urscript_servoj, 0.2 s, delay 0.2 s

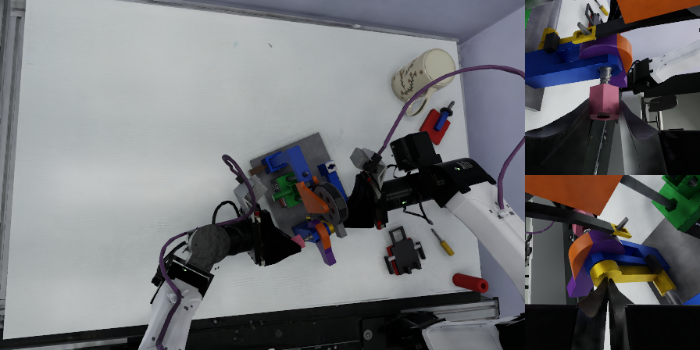R joints 12 111 79 -65 -69 -42, 270 -96 121, -24 90 -36, 62 -14 -77, 0. L joints -29 101 29 64 51 -65, 235 1 118, 17 -98 -8, -30 -13 94, 26. Camera 297 199 700, 12 -23 -97, -2 -97 23
servoj([0.2086, 1.9450, 1.3711, -1.1295, -1.2016, -0.7377]) # right
rq_move(255) # right
servoj([-0.5085, 1.7576, 0.5002, 1.1176, 0.8858, -1.1419]) # left
rq_move(175) # left

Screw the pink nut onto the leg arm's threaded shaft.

servoj([-0.5212, 1.7646, 0.5140, 1.1138, 0.8602, -1.1359]) # left
rq_move(255) # left
